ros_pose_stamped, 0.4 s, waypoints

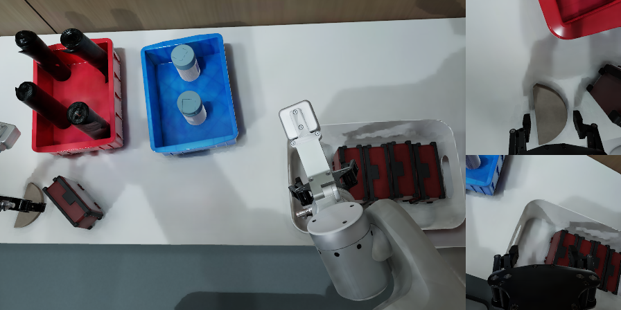R 596 -272 194, 49 0 -87, 37 -90 21, 69. L 558 328 30, 7 -1 -100, -17 -99 0, 59. Camera 459 -194 861, 25 10 -96, 4 -100 -9
right_pose: {position: {x: 0.5960, y: -0.2718, z: 0.1942}, orientation: {x: 0.943, y: 0.213, z: 0.249, w: 0.055}}
right_gripper: {position: 0.0690}
left_pose: {position: {x: 0.5576, y: 0.3279, z: 0.0299}, orientation: {x: 0.996, y: -0.084, z: 0.036, w: 0.003}}
left_gripper: {position: 0.0589}

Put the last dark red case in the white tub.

right_pose: {position: {x: 0.5633, y: -0.1248, z: 0.1859}, orientation: {x: 0.927, y: 0.275, z: 0.255, w: -0.003}}
right_gripper: {position: 0.0708}
left_pose: {position: {x: 0.5575, y: 0.3280, z: 0.0299}, orientation: {x: 0.996, y: -0.083, z: 0.036, w: 0.003}}
left_gripper: {position: 0.0595}
